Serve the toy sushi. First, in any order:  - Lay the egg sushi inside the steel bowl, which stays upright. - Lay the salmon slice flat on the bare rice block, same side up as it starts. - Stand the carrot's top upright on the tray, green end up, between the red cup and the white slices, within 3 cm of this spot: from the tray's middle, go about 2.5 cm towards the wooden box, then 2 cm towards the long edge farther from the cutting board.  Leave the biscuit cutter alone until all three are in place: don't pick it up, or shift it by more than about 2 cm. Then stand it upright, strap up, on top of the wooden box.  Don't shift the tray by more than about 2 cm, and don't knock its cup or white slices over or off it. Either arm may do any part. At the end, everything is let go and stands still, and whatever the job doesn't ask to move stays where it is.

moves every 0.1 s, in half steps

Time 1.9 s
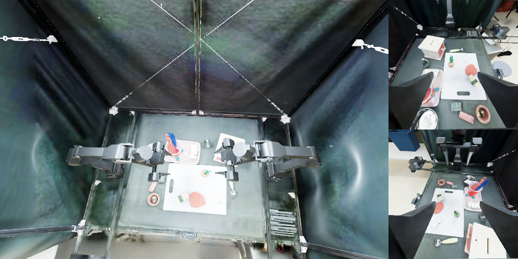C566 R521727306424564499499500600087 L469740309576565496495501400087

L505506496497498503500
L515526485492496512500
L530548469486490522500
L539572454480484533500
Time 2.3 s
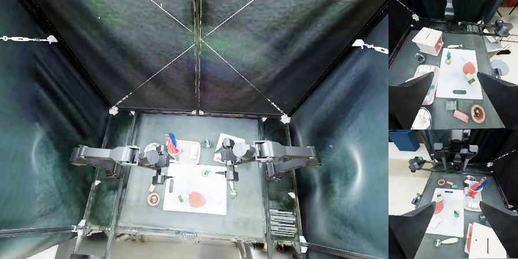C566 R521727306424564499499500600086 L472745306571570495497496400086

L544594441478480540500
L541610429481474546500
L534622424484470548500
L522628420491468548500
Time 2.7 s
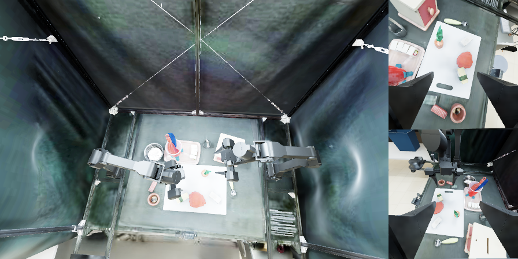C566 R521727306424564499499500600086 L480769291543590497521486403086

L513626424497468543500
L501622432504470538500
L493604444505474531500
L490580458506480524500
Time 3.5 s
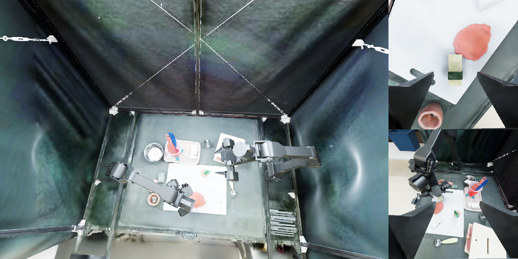C566 R521727306424564499499500600086 L479796276515599508546501411086

hold
hold
L504500500496500500500
L511500504484502503500
L517498508469502505500
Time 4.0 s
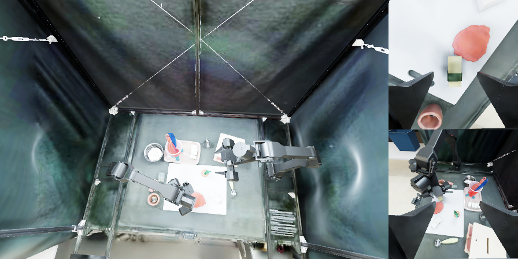C566 R521727306424564499499500600086 L480796277513599501546495411086

L523494512461502506500
L523490512462502504500
L516488506474502501500
L507494501489502500500
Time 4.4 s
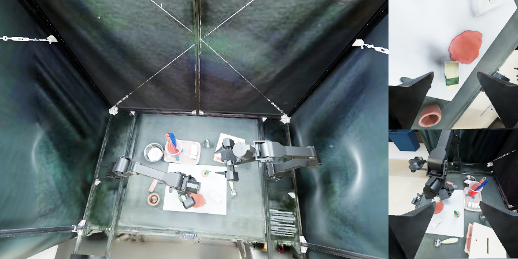C566 R521727306424564499499500600086 L484794279511597480545477414086

hold
hold
hold
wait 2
L495506498506498504495
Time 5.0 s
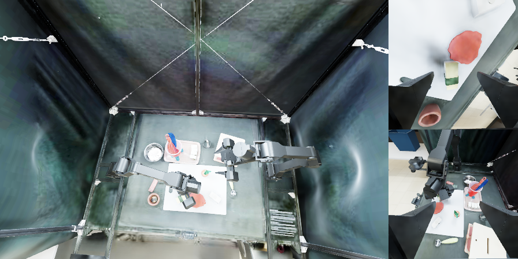C566 R521727306424564499499500600086 L484794279511597480545477414085

L487510495511496506495
L487514495515496509492
L487514495515494509500
L487516495515494509491
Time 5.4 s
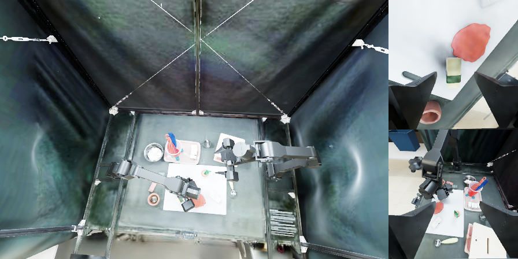C566 R521727306424564499499500600086 L481797277505599490548488413074

L487520495515496509500
L491524495512498508489
L495528498511498504495
L495528498508496503500
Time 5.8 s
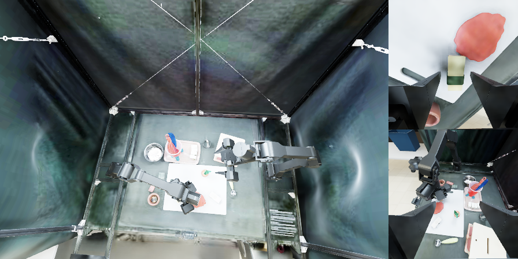C566 R521727306424564499499500600086 L479801276501600497550497413058

L496518500505498502500
L497510499
L500508500
L501506502501500502460
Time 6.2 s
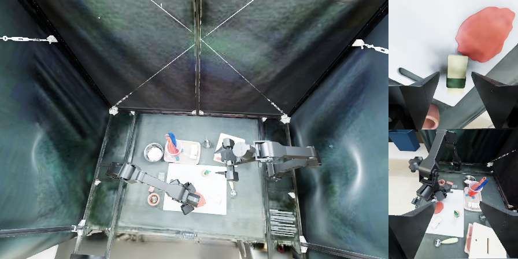C566 R521727306424564499499500600086 L479804276500600499551499414063

L501502502501500502460
L501500502500500500460
L500500500499500498468
L500500500500500500469
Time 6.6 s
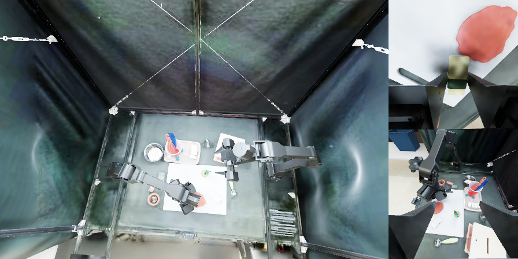C566 R521727306424564499499500600086 L478804276500600500551500414032

L500500500500500500469
L495480504502496499490
L488460512502494499490
L474434529503484497490
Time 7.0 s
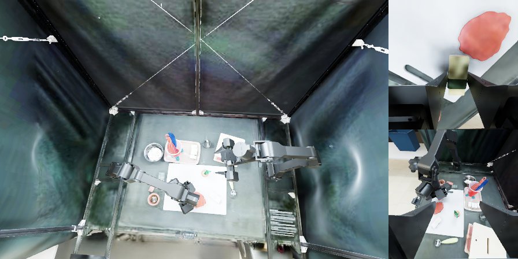C566 R521727306424564499499500600086 L478801277500600500552500415032

L458422545505476496490
L446422556506468493490
L442428561508468492490
L441432563508466492490
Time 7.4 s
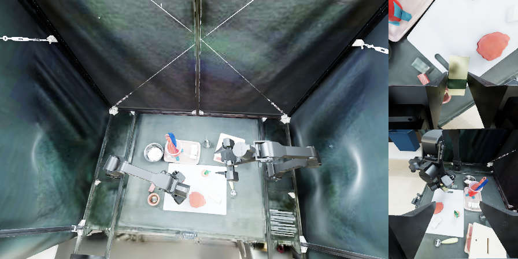C566 R521727306424564499499500600086 L467784289505600506569501428032

L441434563508466492490
L462460538502478495490
L488486512501492497490
hold
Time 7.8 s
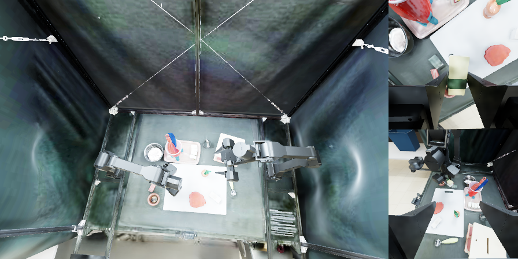C566 R521727306424564499499500600086 L460777295506599509578501437032

hold
hold
hold
L500500511
L495504537
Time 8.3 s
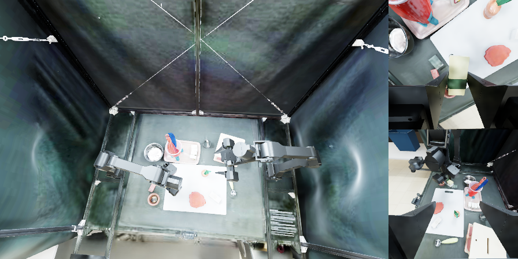C566 R521727306424564499499500600086 L460777297506599509578501437032

L487508574500498500490
L476512605500496500490
L462518622501494497490
L445522629503494497490
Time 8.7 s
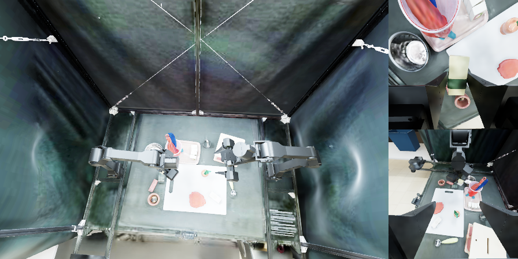C566 R521727306424564499499500600086 L454779318507599509580500440032

L432526624504494498490
L423526613504494498490
L420528592504496498490
L427526572504496498490
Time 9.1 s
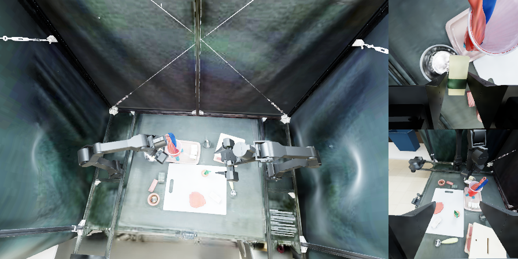C566 R521727306424564499499500600086 L439785338508599512582500443032

L443522549
L465514529
L485506511
hold
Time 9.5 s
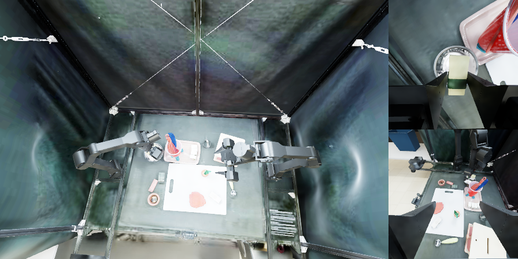C566 R521727306424564499499500600086 L433787344508599512582500443032

hold
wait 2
L501512497
L502524499
L504530498
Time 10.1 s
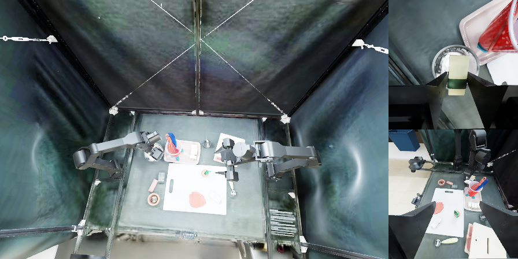C566 R521727306424564499499500600086 L433790343508599512582500443032

L502524499
L501524497
L500528500
L500530500
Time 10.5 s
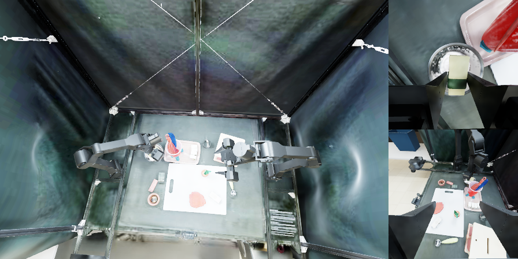C566 R521727306424564499499500600086 L433794343508599512582500443032

L502524499
L503524501
L501526502
L500530500
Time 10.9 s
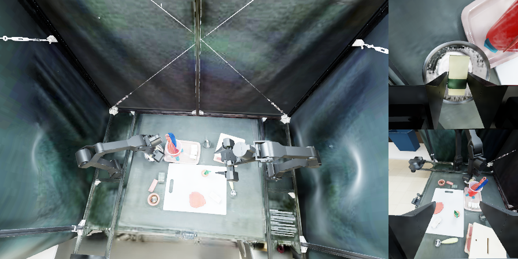C566 R521727306424564499499500600086 L434800343508599512582500443032

L500524500
L500516500
L500510500
L500508500498500501516
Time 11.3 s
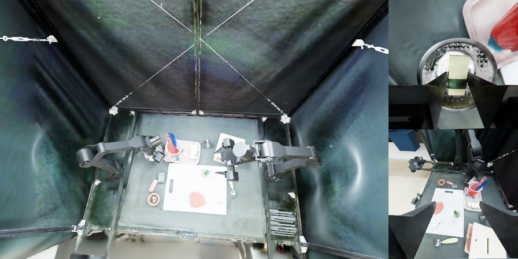C566 R521727306424564499499500600086 L433803343508599512583500443032

L500502500498500501516
L500500500500500500515
hold
hold
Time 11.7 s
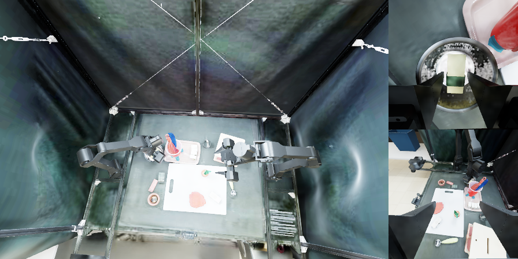C566 R521727306424564499499500600086 L434803343508599511583499444046

hold
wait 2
L499478498
L500456496
L503422488501504497509
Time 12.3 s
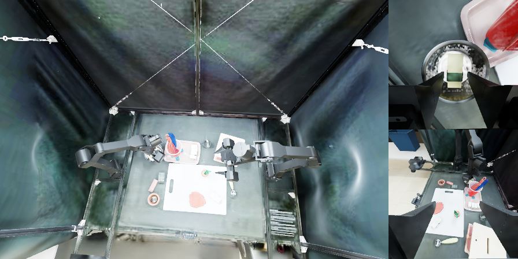C566 R521727306424564499499500600086 L434797342508599511582499443048

L504402479498508496509
L508394464499514494511
L509400452499518494506
L512408438499522492512
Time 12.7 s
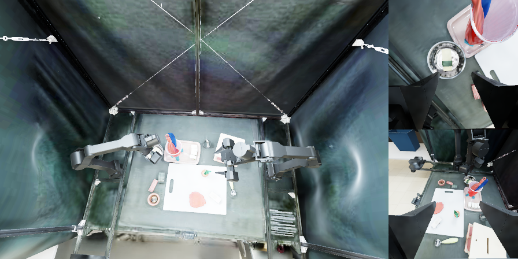C566 R521727306424564499499500600086 L435777335513599510575497435064

L515410434500524489507
L515418426501526487512
L515422421501528487507
L518428416501530487513
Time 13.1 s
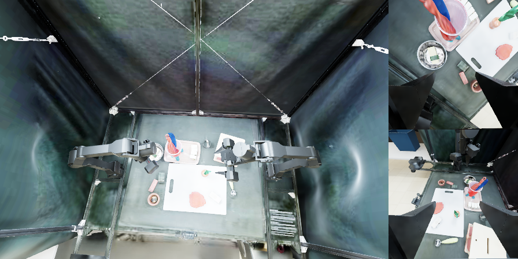C566 R521727306424564499499500600086 L438763322522597507564491423079

L519430413502532486507
L512460447503518492500
L504488483501506497500
hold
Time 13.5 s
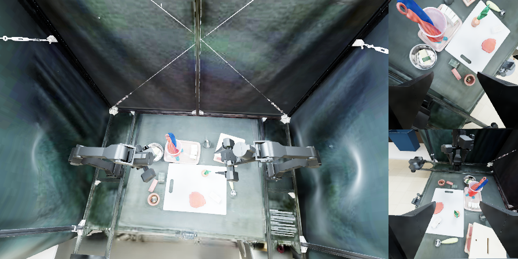C566 R521727306424564499499500600086 L441754312528596505552489415086

hold
hold
hold
R496512502501498497500
R486546508506490489500
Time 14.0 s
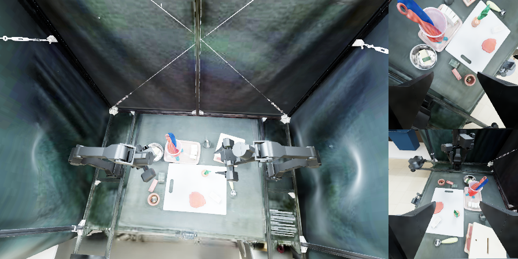C566 R521729307425566499498499600086 L441754312528596505552489415086

R474592516513482479500
R471630524514472472500
R479652527512468468500
R493660529509466470500
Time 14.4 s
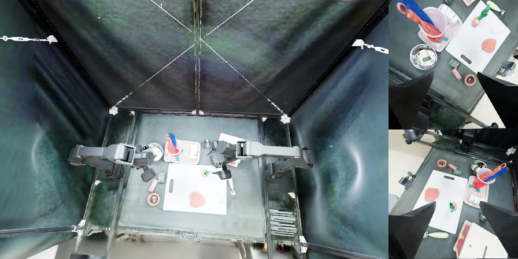C566 R517751311437578492481494598086 L441754312528596505552489415086

R507654525503464472500
R519636522498468477500
R522604516497474484500
R517562508499484492500
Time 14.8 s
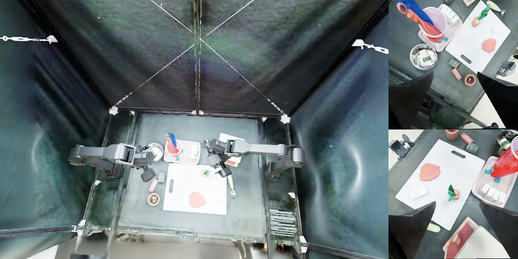C566 R521779315455587479458500591086 L441754312528596505552489415086

R506524504499494498500
hold
hold
hold
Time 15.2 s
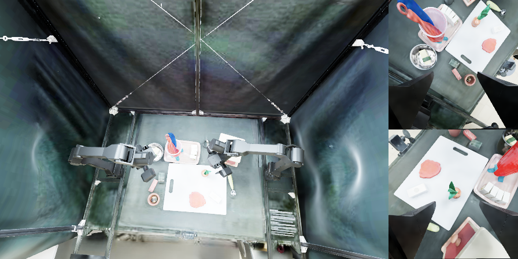C566 R521781315455587478456500590086 L441754312528596505552489415086

hold
R489504496500500500495
R481510491500500500495
R475514489
R479510492
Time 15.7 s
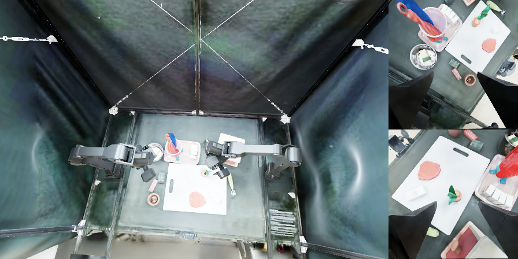C566 R518783313455587478456500590082 L441754312528596505552489415086

R482514493
R485520491
R485524491
R489522494
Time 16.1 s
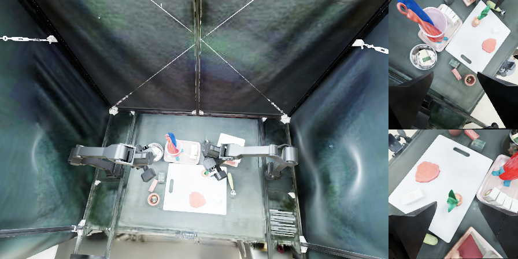C566 R515787312455587478456500590082 L441754312528596505552489415086

R489522496500502500494
R492526497500502500494
R492530497
R493526499
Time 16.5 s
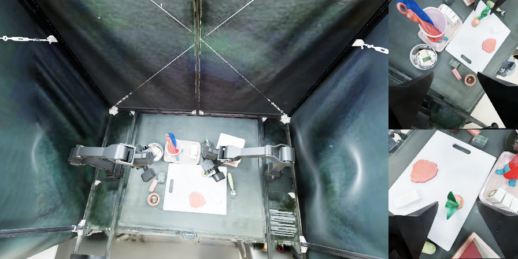C566 R513792311455587479457500590076 L441754312528596505552489415086

R495526498
R496526500
R496528500
R496524500
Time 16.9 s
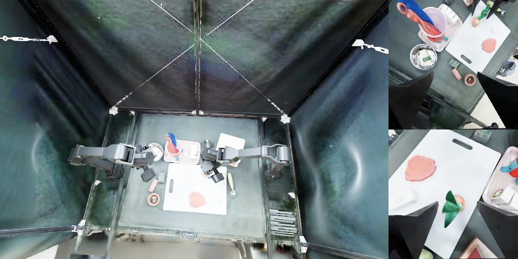C566 R512797311455587479457500590076 L441754312528596505552489415086

R497526499
R499528498
R500530500
R500526500
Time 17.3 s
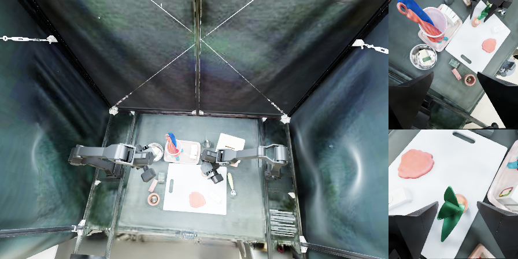C566 R512802310455587479457500590076 L441754312528596505552489415086

R500518500
R500512500
R498506501500500500460
R500504500500500500460
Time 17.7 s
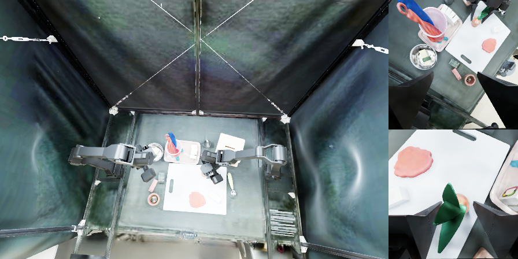C566 R512804310455587479457500590061 L441754312528596505552489415086

R501502502500500500460
R503502501500500500460
R502502499499500498462
R501502502500500500462
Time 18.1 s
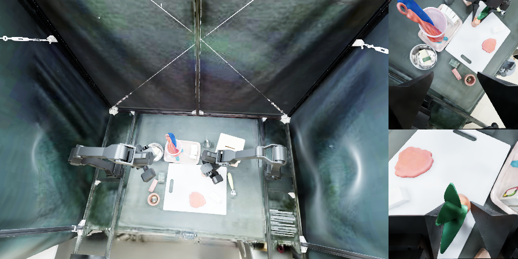C566 R512804310455586478457500590038 L441754312528596505552489415086

R500500500500500500463
R500480504
R498458505500502500490
R481430530501512502490
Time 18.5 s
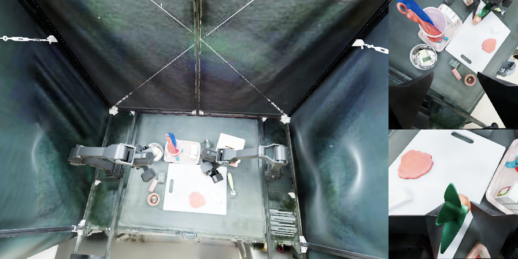C566 R512799312455587479458500591038 L441754312528596505552489415086

R469418553501522502490
R479446542501516502490
R495480513
hold
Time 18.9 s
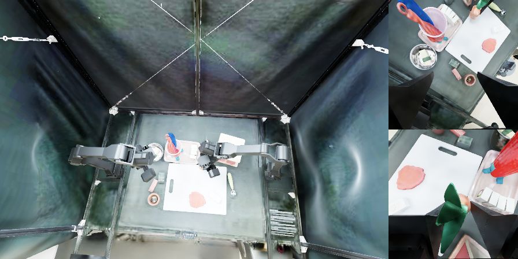C566 R508791318453587484467500594038 L441754312528596505552489415086

hold
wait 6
R485500520501510502490
R448496571499536507490
R414492632499564513490
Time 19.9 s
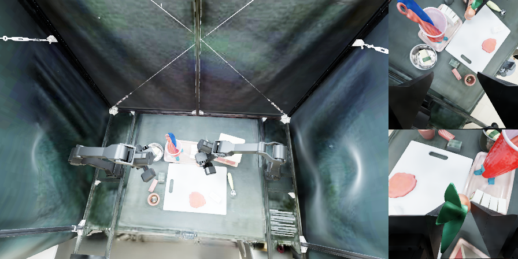C566 R504791322450586487474499597038 L441754312528596505552489415086

R402490670497580519490
R419492664496574521490
R451496618496550517490
R481500550499522507490
